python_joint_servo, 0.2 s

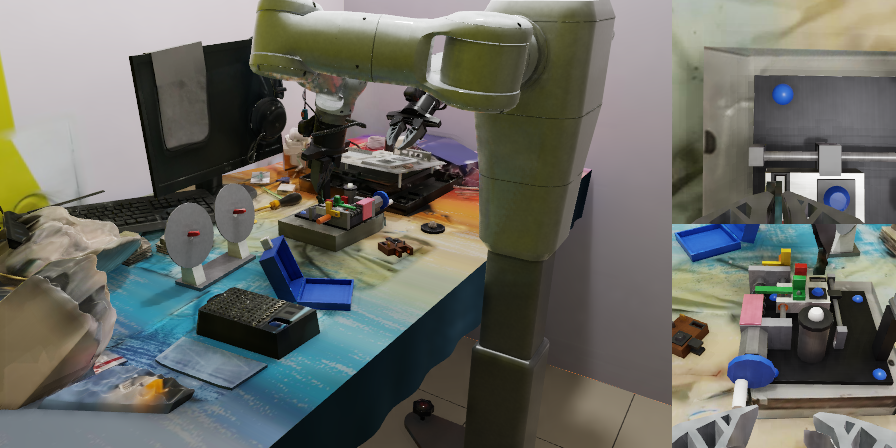R joints -143 25 108 -88 74 -25 60, 385 -236 169, 4 83 -56, 100 -6 -1, 26. L joints -8 -69 19 -96 -166 13 69, 433 9 118, 22 -1 -97, -2 -100 1, 2. Camera -335 999 522, 55 -75 -36, -81 -59 -1
right.servo_j([-2.503, 0.440, 1.890, -1.540, 1.295, -0.439, 1.041])
right.gripper.move(0.026)
left.servo_j([-0.135, -1.198, 0.333, -1.672, -2.897, 0.224, 1.209])
left.gripper.move(0.002)

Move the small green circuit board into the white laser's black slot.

left.servo_j([-0.128, -1.199, 0.331, -1.670, -2.891, 0.221, 1.205])
left.gripper.move(0.000)
